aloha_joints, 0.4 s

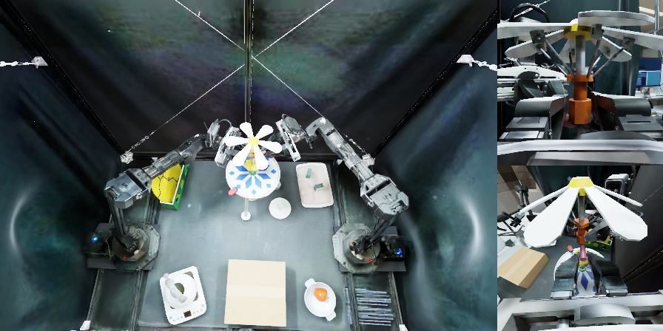R joints -59 9 -9 -106 -79 94, 269 -61 372, -33 90 -29, 94 34 -1, 12. L joints 49 19 -4 -114 76 111, 255 -19 396, -36 -88 31, -93 37 0, 24. Camera -204 -2 1250, 43 0 -90, 1 -100 1
[0.854, 0.325, -0.069, -1.986, 1.327, 1.940, 0.36, -1.033, 0.151, -0.149, -1.855, -1.382, 1.635, 0.18]

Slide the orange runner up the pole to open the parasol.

[0.852, 0.340, -0.044, -1.976, 1.318, 1.955, 0.00, -1.033, 0.151, -0.149, -1.855, -1.382, 1.635, 0.00]
